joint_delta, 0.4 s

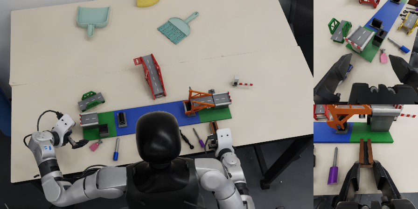R joints 26 -29 -9 -32 32 22 3, 220 -229 9, 87 7 -49, 8 -100 0, 24. L joints -9 62 17 12 -22 16 -79, 258 262 65, 42 -67 -62, -82 -57 5, 85. Camera -355 48 1332, 48 -5 -87, -10 -100 0

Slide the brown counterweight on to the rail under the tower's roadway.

R528486465430538546483487
